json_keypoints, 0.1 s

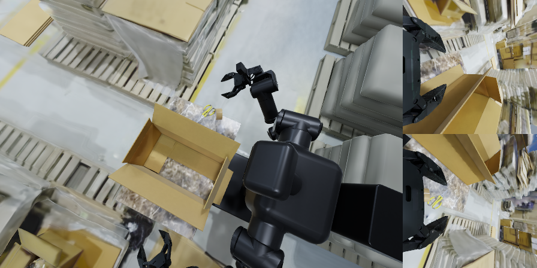R 371 -440 325, 73 33 -60, 39 -92 -3, 95. L 367 436 344, 74 -34 -59, -45 -89 -4, 95. Camera 248 92 1204, 11 -24 -96, -91 -41 0
{"right": {"points": [283.3, -478.8, 396.4, 349.2, -386.8, 326.5, 393.4, -492.5, 323.1]}, "left": {"points": [279.2, 476.8, 413.9, 341.8, 384.7, 341.2, 393.1, 487.1, 346.0]}}

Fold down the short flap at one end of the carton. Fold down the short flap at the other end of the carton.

{"left": {"points": [261.1, 462.4, 446.0, 302.3, 368.9, 360.9, 373.8, 457.2, 375.5]}}
